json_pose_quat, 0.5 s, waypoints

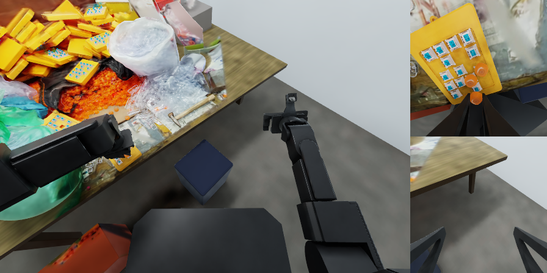R 608 -271 71, 83 -9 -55, -1 -99 14, 99. L 456 293 44, 0 0 -100, 38 -93 0, 17. Base. Camera 221 27 584, 49 -2 -87, -1 -100 2
{"right": {"position": [0.608, -0.271, 0.071], "rotation": [0.064, 0.879, 0.028, 0.472], "gripper": 0.099}, "left": {"position": [0.456, 0.293, 0.044], "rotation": [0.002, 0.981, 0.192, 0.000], "gripper": 0.017}, "base": [0.000, 0.000, 0.000]}

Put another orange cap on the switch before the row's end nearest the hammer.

{"left": {"position": [0.462, 0.292, 0.039], "rotation": [0.003, 0.981, 0.192, 0.004], "gripper": 0.012}}
